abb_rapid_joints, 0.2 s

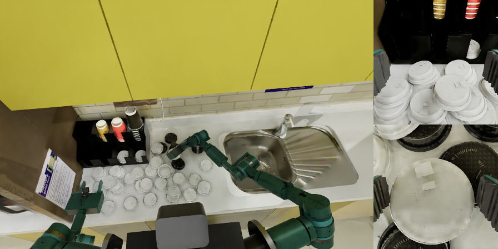R joints -40 102 77 -32 14 56 -10, 564 37 54, 30 37 -88, 64 -76 -10, 74. L joints 117 97 -90 -122 26 27 -22, 361 461 168, 94 -3 -35, -3 -100 0, 80. Camera -96 -13 1300, 57 -3 -82, -9 -100 -2
T_ROB_R: MoveAbsJ [-40.4,101.8,76.5,-32.2,14.2,55.7,-10.1], vmax, fine, tool0;
T_ROB_R: g_MoveTo 74.3;
T_ROB_L: MoveAbsJ [117.0,97.1,-90.4,-121.7,26.3,26.7,-22.2], vmax, fine, tool0;
T_ROB_L: g_MoveTo 80.0;

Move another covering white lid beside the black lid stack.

T_ROB_R: MoveAbsJ [-40.3,101.7,76.1,-33.5,14.3,57.0,-9.5], vmax, fine, tool0;
T_ROB_R: g_MoveTo 71.6;
